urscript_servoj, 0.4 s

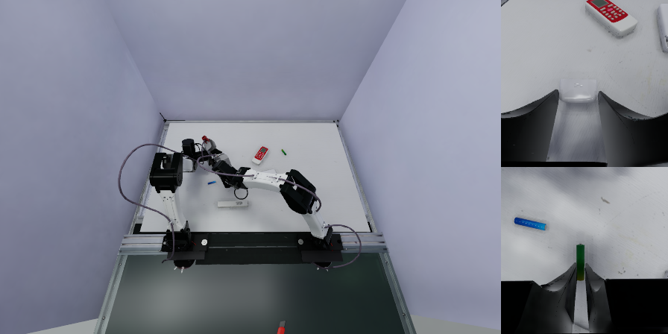R joints 60 124 92 -21 20 23, 299 127 53, 58 33 -75, 51 -86 1, 9. L joints 0 120 57 38 64 25, 452 166 56, 41 -89 -21, -91 -41 -3, 48. Camera -171 21 957, 52 -1 -85, -1 -100 1
servoj([1.0545, 2.1560, 1.6090, -0.3722, 0.3487, 0.3954]) # right
rq_move(230) # right
servoj([-0.0050, 2.0969, 0.9971, 0.6557, 1.1090, 0.4404]) # left
rq_move(125) # left

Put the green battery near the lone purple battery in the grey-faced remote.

servoj([0.9510, 1.9806, 1.5224, -0.5357, 0.3053, 0.4503]) # right
rq_move(255) # right
rq_move(140) # left
